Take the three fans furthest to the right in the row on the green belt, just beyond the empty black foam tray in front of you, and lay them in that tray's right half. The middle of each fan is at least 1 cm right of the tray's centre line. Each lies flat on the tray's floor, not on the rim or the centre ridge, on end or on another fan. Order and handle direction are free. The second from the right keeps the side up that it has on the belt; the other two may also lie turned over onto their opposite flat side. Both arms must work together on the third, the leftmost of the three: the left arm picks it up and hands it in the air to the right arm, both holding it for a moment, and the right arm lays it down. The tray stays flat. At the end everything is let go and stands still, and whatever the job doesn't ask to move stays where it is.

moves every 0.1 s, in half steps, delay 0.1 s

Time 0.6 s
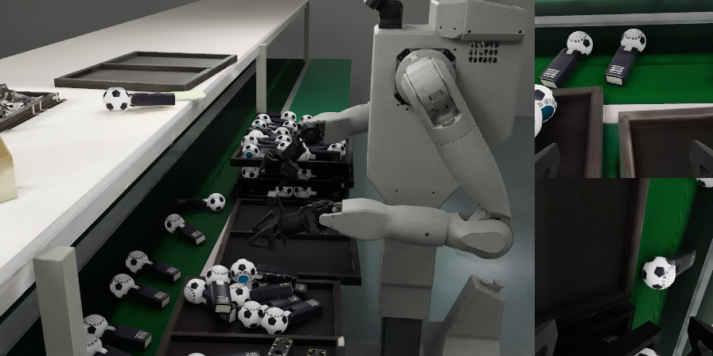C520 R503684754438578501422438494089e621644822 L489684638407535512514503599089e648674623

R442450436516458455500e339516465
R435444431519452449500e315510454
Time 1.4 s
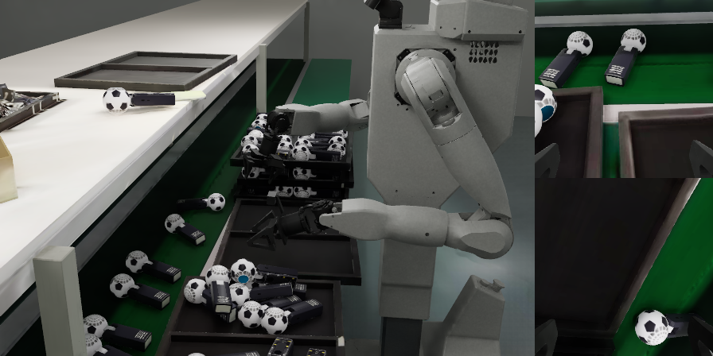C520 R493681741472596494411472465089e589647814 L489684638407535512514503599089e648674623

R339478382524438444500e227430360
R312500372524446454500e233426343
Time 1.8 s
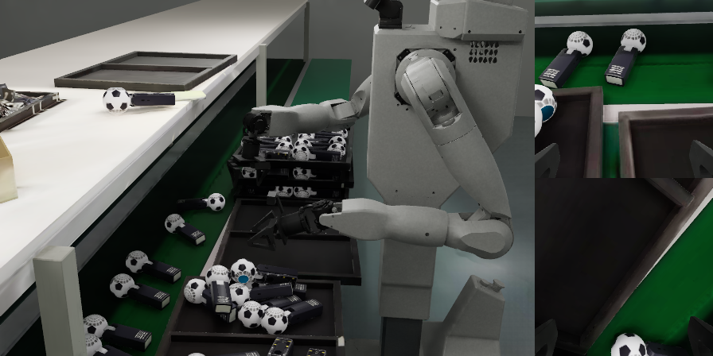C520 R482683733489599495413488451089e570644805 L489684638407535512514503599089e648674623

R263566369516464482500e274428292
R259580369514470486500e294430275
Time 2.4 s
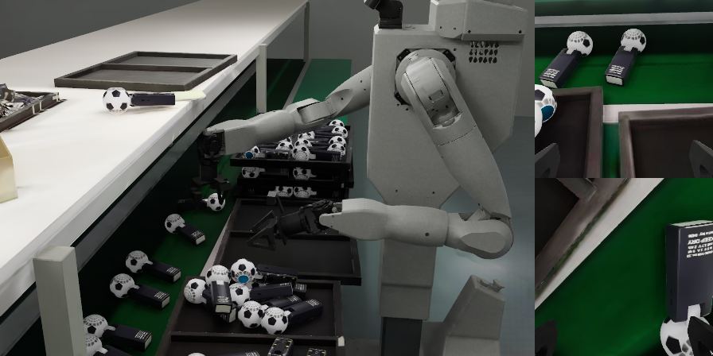C520 R451696718498600500420499439089e542638779 L489684638407535512514503599089e648674623

R417520443504490499500e436464394
R450502459502494500500e462476435
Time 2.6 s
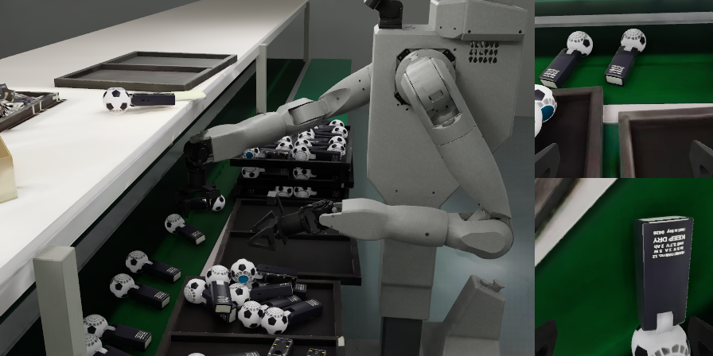C520 R443700714499600502422501437089e536635769 L489684638407535512514503599089e648674623

R482492474
R497492490
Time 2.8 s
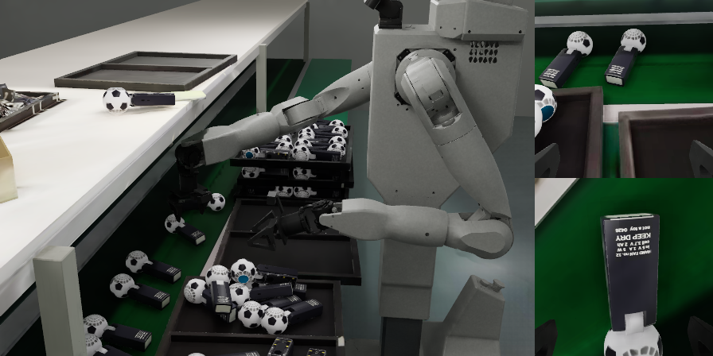C520 R438700710499600503423501436089e532633763 L489684638407535512514503599089e648674623

R500502500
hold
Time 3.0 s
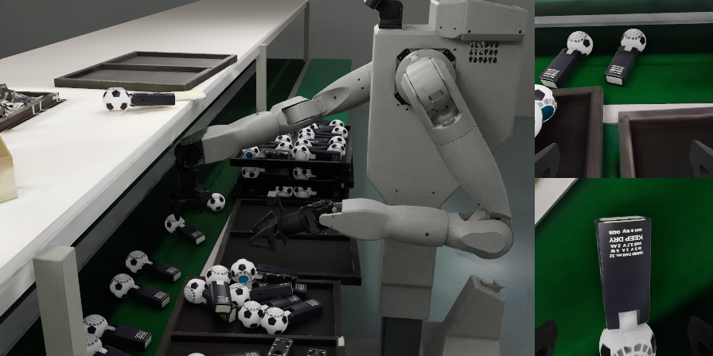C520 R438699710499600503423501436089e532633763 L489684638407535512514503599089e648674623

R501500496
R501500496
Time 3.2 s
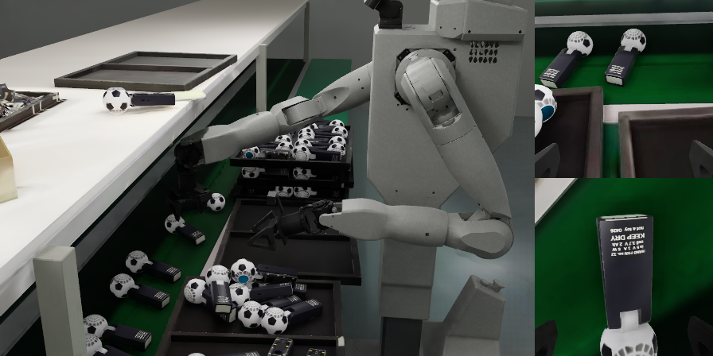C520 R438700710499600503423501436089e532633763 L489684638407535512514503599089e648674623

R501500496
hold
R498522500
R492544503498496500500
R493564505
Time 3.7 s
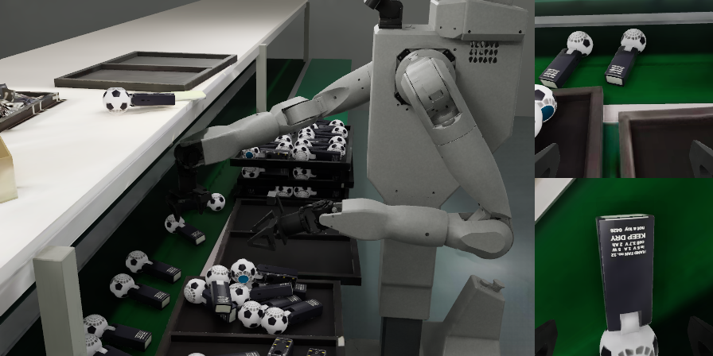C520 R437702711499600502424500435089e532633762 L489684638407535512514503599089e648674623

R498572502502496500500
R500558498
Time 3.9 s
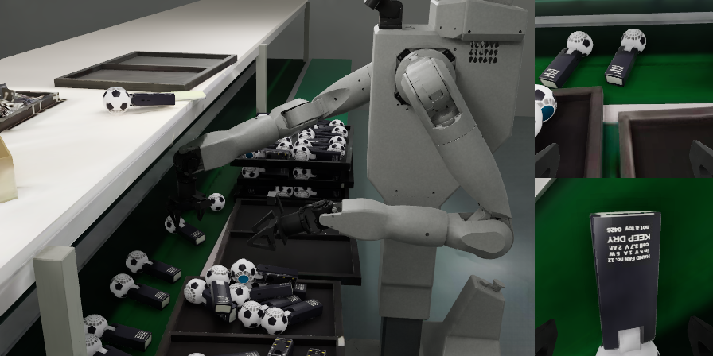C520 R437708712499600502425500434089e532635760 L489684638407535512514503599089e648674623

R501542494500496500500
R499520494500498500460
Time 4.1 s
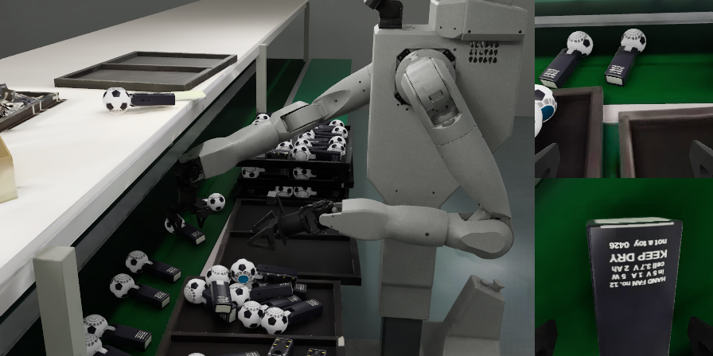C520 R437715712500600502425501434089e532636757 L489684638407535512514503599089e648674623

R497504496500498502460
R496498499500500502460
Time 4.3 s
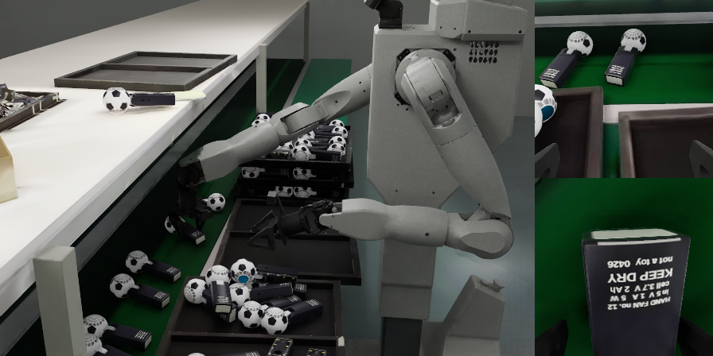C520 R438717711500600502426501433064e533637756 L489684638407535512514503599089e648674623

R496498503502500502460
R496498501502500502460
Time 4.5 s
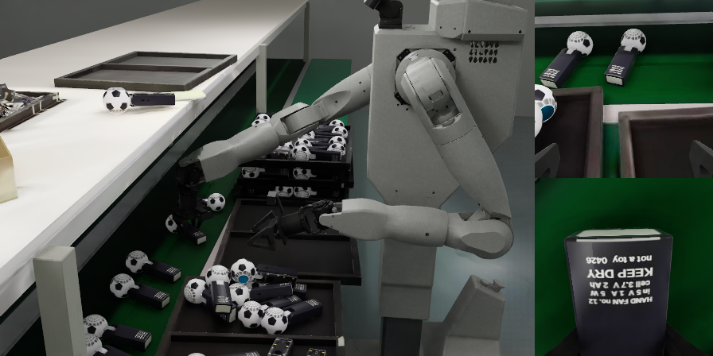C520 R438717711500600502426501433045e533637756 L489684638407535512514503599089e648674623

R496496501500500502460
R496496501500500500460
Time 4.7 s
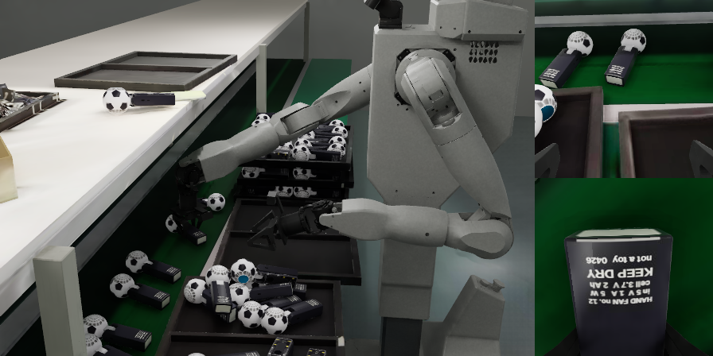C520 R438717711500600502426501433045e533637756 L489684638407535512514503599089e648674623

R496498503
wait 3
R504462499
R510428501502500500490
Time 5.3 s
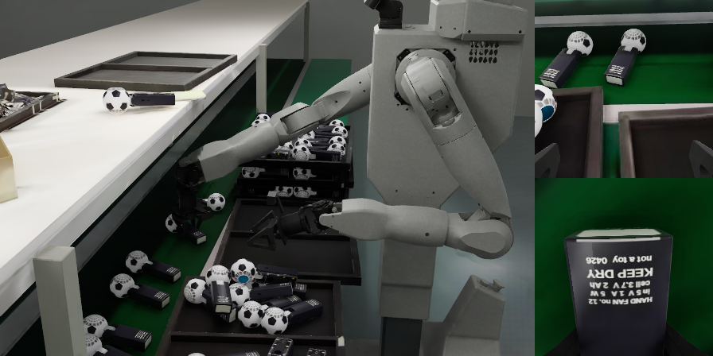C520 R438716711500600502426502433045e533636757 L489684638407535512514503599089e648674623

R527394508502502498490
R541380520502504498490
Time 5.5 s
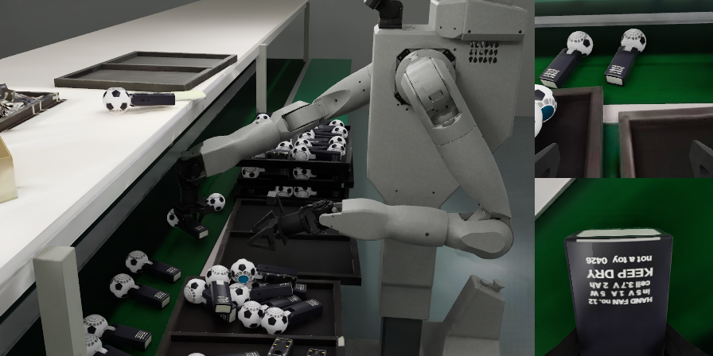C520 R440708710501600504426503433045e533635761 L489684638407535512514503599089e648674623

R582418533502504498490
R613462540504504497490
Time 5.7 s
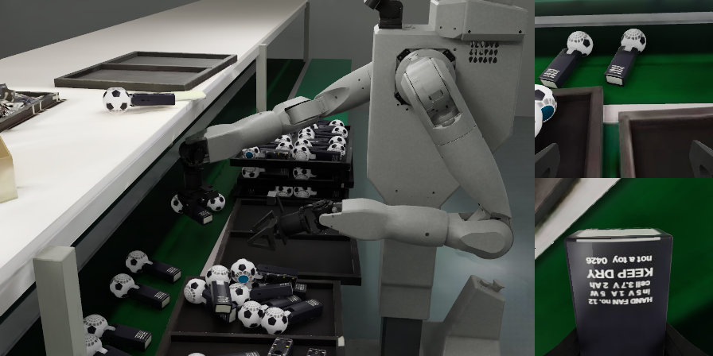C520 R444696711501600504425503434045e534634769 L489684638407535512514503599089e648674623

R642498544503504493490e562506620
R656514544503504492490e566500618
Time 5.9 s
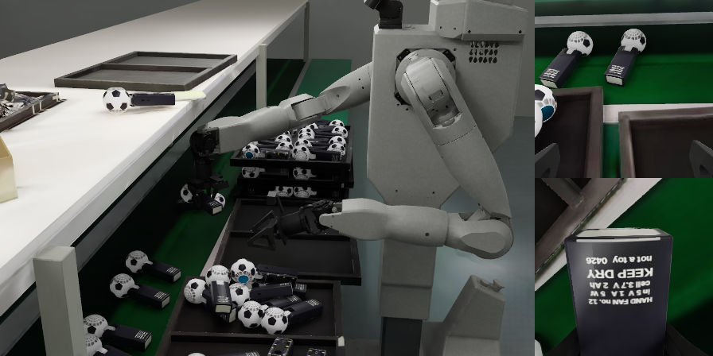C520 R455691714501600505424504435045e539634779 L489684638407535512514503599089e648674623

R652504545503504493490e567492612
R648494545503504495490e568486607
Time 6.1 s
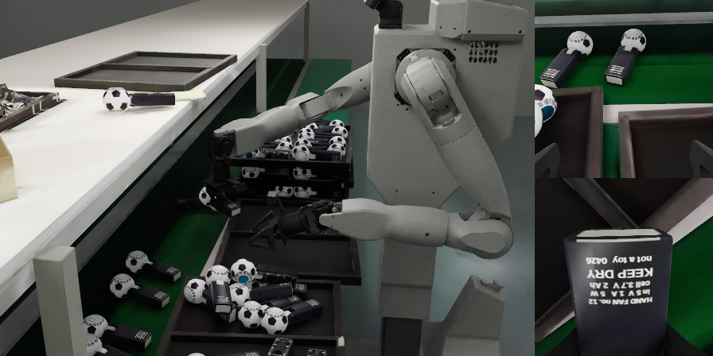C520 R469694717504600506424507436045e545634789 L489684638407535512514503599089e648674623

R648494545503502495490e569480599
R648498545503502493490
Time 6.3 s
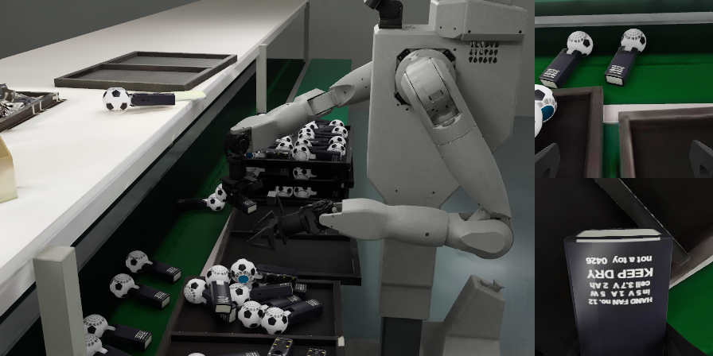C520 R482693720504600507423508436045e551633798 L489684638407535512514503599089e648674623

R646500544503504493490
R641502540503504493490
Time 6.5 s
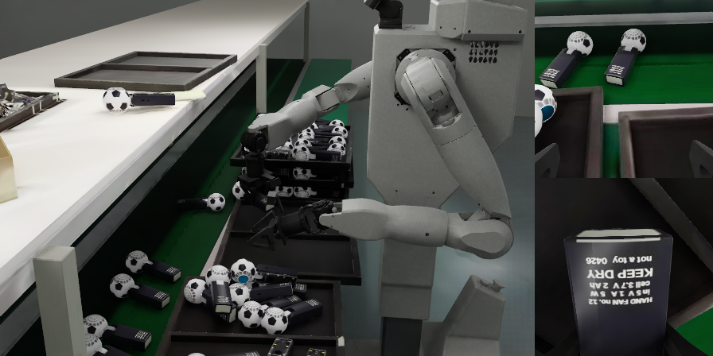C520 R497692724506599508423510437045e557631807 L489684638407535512514503599089e648674623

R639502538503502493490e561464572
R639500538503504495490e558456568
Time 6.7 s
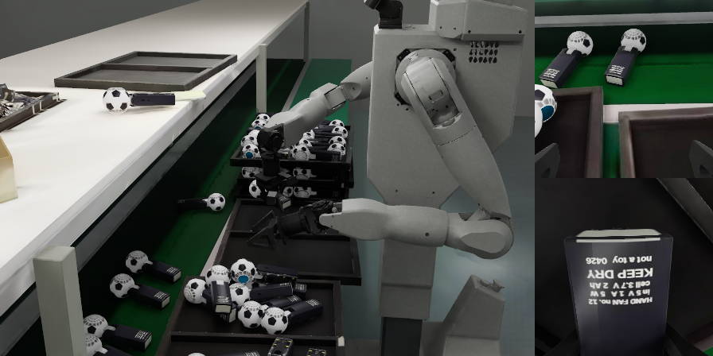C520 R511693727508599509423512438045e564630813 L489684638407535512514503599089e648674623

R629490540504504497490
R623486539502504498490
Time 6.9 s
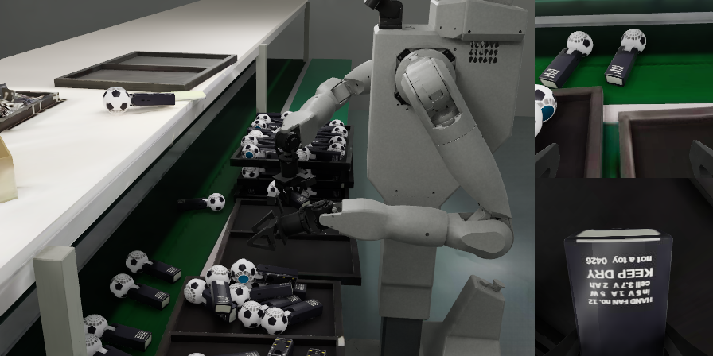C520 R526693731510599511422514439045e570626820 L489684638407535512514503599089e648674623

R630512536503504493490
R634534535503504493490e573486542
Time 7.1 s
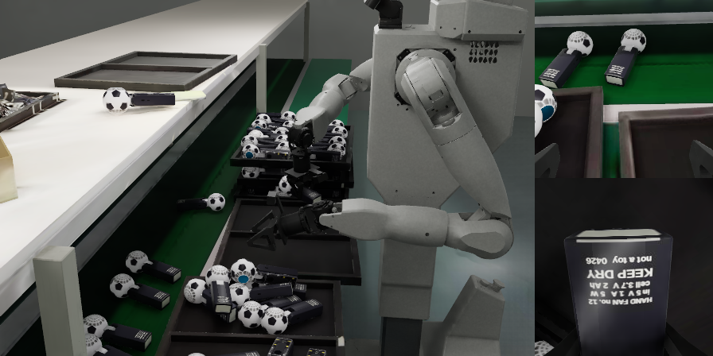C520 R536691734510599511421515440045e577624825 L489684638407535512514503599089e648674623

R582572520e551510517
R530598510
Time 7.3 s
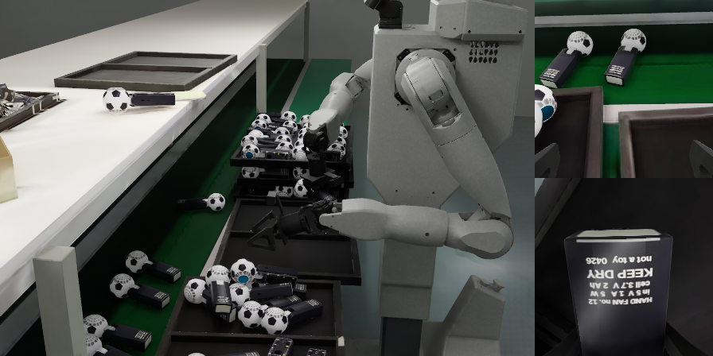C520 R549697737512598512421517441045e583624828 L489684638407535512514503599089e648674623

R496586501
R512556496
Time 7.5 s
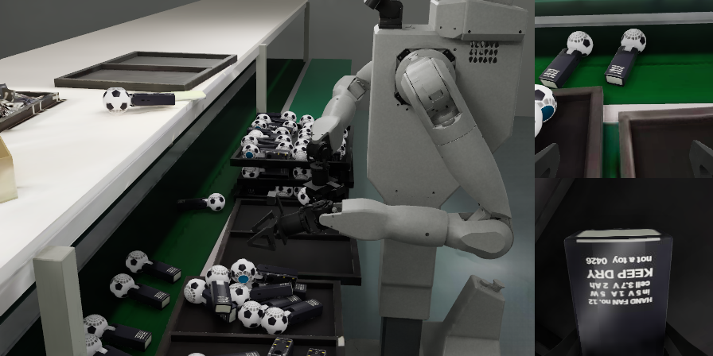C520 R549706738511599512420516442045e586626828 L489684638407535512514503599089e648674623

R511520494
R503506495e509514495
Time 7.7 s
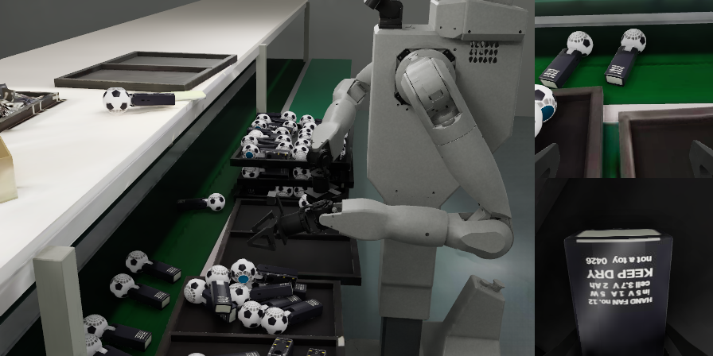C520 R551711738512598513421517442045e586628827 L489684638407535512514503599089e648674623

R504502499e510510497
R510504499
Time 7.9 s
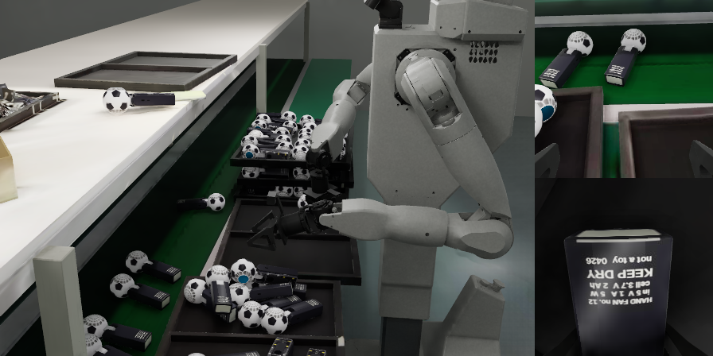C520 R549711738511599512420516442045e587629826 L489684638407535512514503599089e648674623

R514504500
R508502499
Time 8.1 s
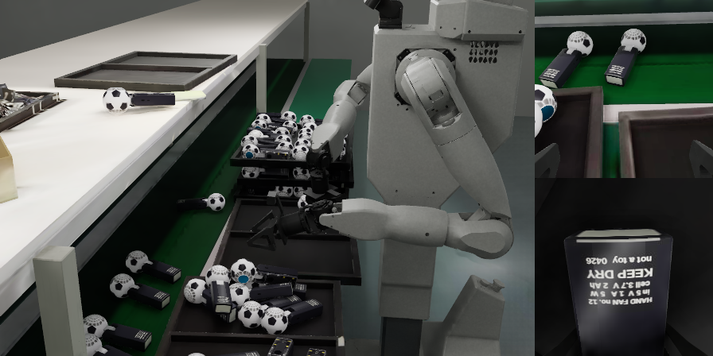C520 R550711738511599512420516442045e587629826 L489684638407535512514503599089e648674623

R504500499
hold
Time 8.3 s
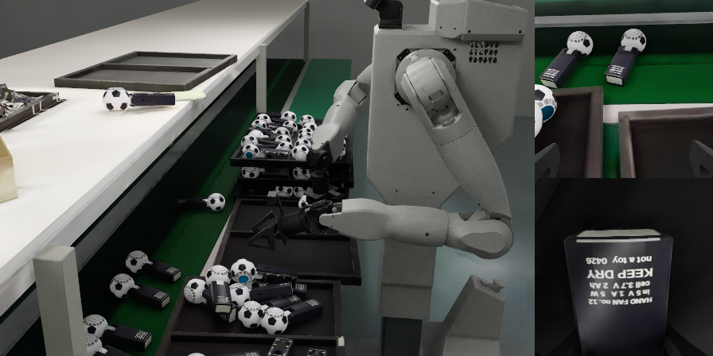C520 R550711738512599512421517442045e587629826 L489684638407535512514503599089e648674623

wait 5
R500500500500500500528
R500500500500498500528
